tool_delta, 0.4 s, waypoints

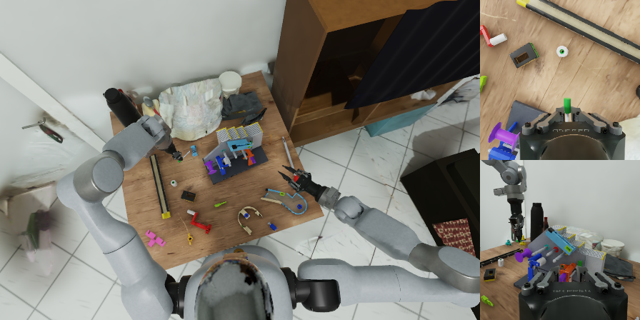R 163 1028 350, -75 22 62, 62 -7 78, 28. L -284 1124 436, 14 99 0, -70 10 70, 11. Camera 1264, -1 93 36, 100 1 0

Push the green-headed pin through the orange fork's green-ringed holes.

R491473507483504455501 L466439458525471473489
